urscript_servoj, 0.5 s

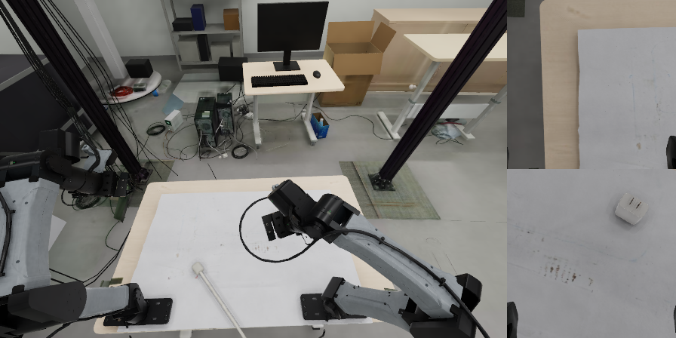R joints 48 63 69 -69 13 26, 194 -152 223, 47 17 -87, 33 -95 -1, 98. L joints 12 77 97 -84 7 11, 275 350 298, 46 -3 -89, -2 -100 3, 98. Camera -104 -65 803, 66 0 -75, -2 -100 -1
servoj([0.8323, 1.1023, 1.1988, -1.1967, 0.2283, 0.4514]) # right
rq_move(0) # right
servoj([0.2161, 1.3440, 1.6962, -1.4632, 0.1263, 0.2005]) # left
rq_move(0) # left

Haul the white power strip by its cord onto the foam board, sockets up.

servoj([1.2451, 1.1038, 1.0646, -1.1025, 0.4212, 0.7579]) # right
rq_move(47) # right
